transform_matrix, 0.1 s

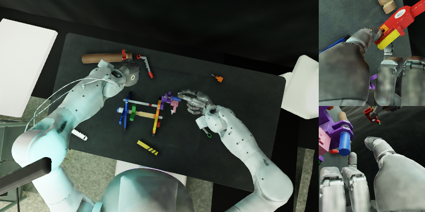R 491 -62 163, 3 100 1, -34 0 94, 28, tips -49 -77 198, -46 -113 198, -27 -79 96, -7 -82 91, 12 -87 82. L 560 187 203, 48 34 -81, 42 -90 -13, 13, tips -47 84 191, -48 107 192, -26 78 96, -7 82 92, 11 86 82. Camera 381 10 1287, 4 1 -100, 16 -99 0
right matrix: -0.941 -0.337 0.030 0.491 0.032 -0.003 0.999 -0.062 -0.337 0.941 0.013 0.163; gripper: 0.028; thumb: -0.049 -0.077 0.198; index: -0.046 -0.113 0.198; middle: -0.027 -0.079 0.096; ring: -0.007 -0.082 0.091; little: 0.012 -0.087 0.082
left matrix: 0.775 0.416 0.476 0.560 0.277 -0.900 0.335 0.187 0.568 -0.128 -0.813 0.203; gripper: 0.013; thumb: -0.047 0.084 0.191; index: -0.048 0.107 0.192; middle: -0.026 0.078 0.096; ring: -0.007 0.082 0.092; little: 0.011 0.086 0.082

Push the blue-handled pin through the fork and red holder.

right matrix: -0.941 -0.337 0.030 0.491 0.033 -0.003 0.999 -0.062 -0.336 0.942 0.014 0.163; gripper: 0.031; thumb: -0.049 -0.078 0.198; index: -0.046 -0.112 0.198
left matrix: 0.776 0.414 0.476 0.562 0.276 -0.901 0.334 0.186 0.568 -0.128 -0.813 0.204; gripper: 0.000; thumb: -0.047 0.083 0.191; middle: -0.026 0.078 0.097
